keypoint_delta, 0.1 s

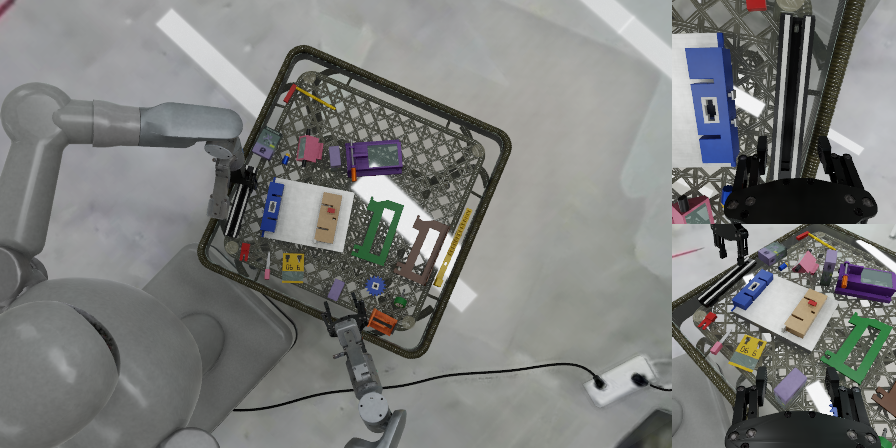R 11 1306 -48, -26 51 82, 95 -3 32, 56. L -238 1420 240, -3 97 -25, -98 3 21, 49. Camera 1491, 0 99 10, 100 0 0

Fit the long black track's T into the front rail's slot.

R500500499505500502497500499 L508506494488500514495504504
